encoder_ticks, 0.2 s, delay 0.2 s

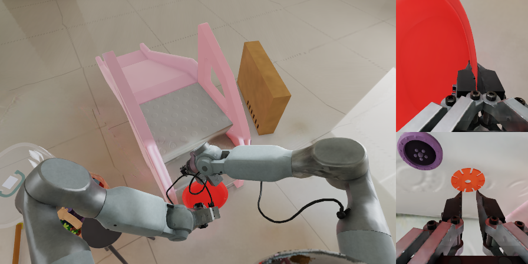R joints 30 76 -85 82 -63 29 -27, 559 111 341, 35 35 -87, -68 74 2, 15. L joints 146 61 -70 -114 -73 20 -23, 385 5 272, 33 -39 -86, -94 -16 -30, 4. Camera 116 68 1222, 59 -3 -81, -5 -100 0
2390,2918,1083,2985,1334,2378,1742,15,3709,2746,1251,754,1222,2275,1784,4

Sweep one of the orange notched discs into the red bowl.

2407,2899,1077,3021,1368,2419,1720,15,3709,2746,1251,754,1222,2275,1784,0
